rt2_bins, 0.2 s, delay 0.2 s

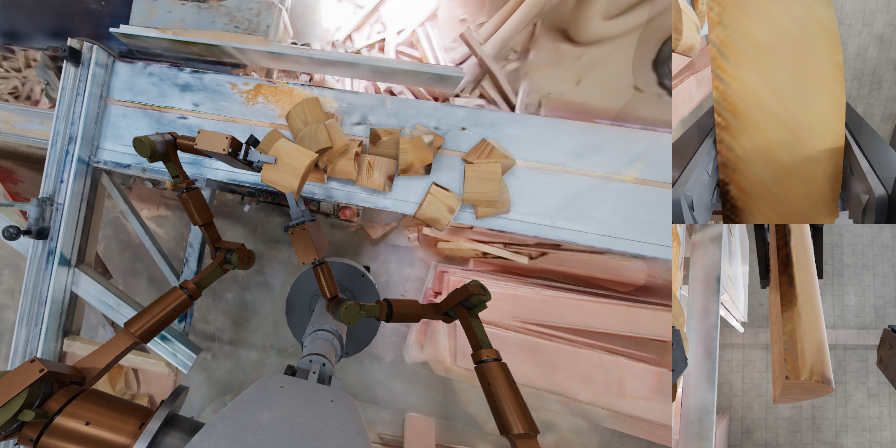R 507 127 210, 85 53 5, -7 1 100, 68. L 585 196 220, -3 -100 5, 2 5 100, 28. Base. Head 12 46. Camera 468 -29 762, 0 8 -100, 20 -98 -8

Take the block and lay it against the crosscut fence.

0 125 126 133 128 128 128 0 128 130 134 128 127 128 194 128 128 128 128 128
